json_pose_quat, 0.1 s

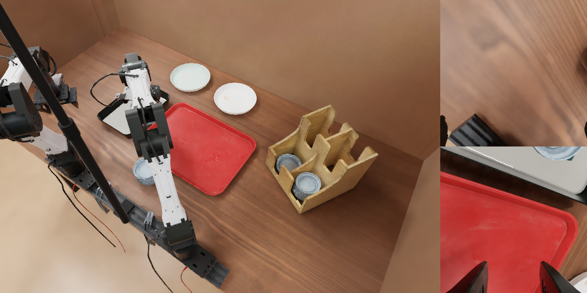R 325 139 137, 27 12 -95, 89 35 30, 38. L 133 411 144, 9 11 -99, 76 -64 0, 95. Camera -165 -501 965, 48 33 -81, 57 -82 0
{"right": {"position": [0.325, 0.139, 0.137], "rotation": [0.080, 0.557, 0.817, 0.129], "gripper": 0.038}, "left": {"position": [0.133, 0.411, 0.144], "rotation": [0.032, -0.905, -0.420, -0.065], "gripper": 0.095}}

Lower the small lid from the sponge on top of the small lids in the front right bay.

{"right": {"position": [0.316, 0.197, 0.136], "rotation": [0.071, 0.431, 0.888, 0.143], "gripper": 0.031}}
